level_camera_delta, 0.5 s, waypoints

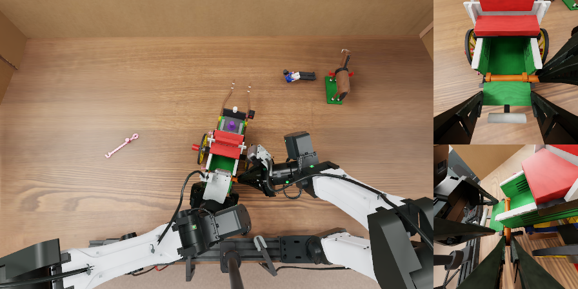R 69 698 133, -90 44 -5, 20 50 84, 10. L 0 695 111, 16 72 67, 97 0 -23, 75. Camera 791, 0 95 32, 100 0 0

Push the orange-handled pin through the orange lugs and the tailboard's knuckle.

R497499501499500501490 L503500499499501499459
